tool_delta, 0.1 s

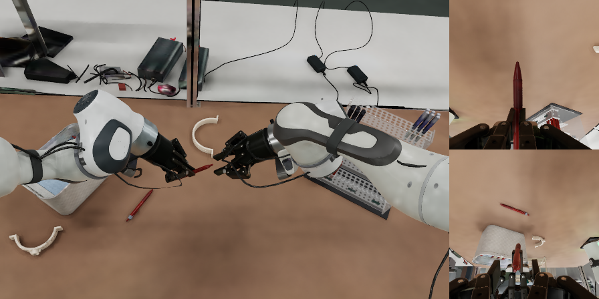R 54 791 498, -75 66 -4, 5 0 -100, 44. L -23 832 498, 62 78 3, -4 0 100, 9. Camera 1097, 7 82 57, 100 -9 0

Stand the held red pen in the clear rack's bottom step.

R492496514500498499501 L501502500499498498491
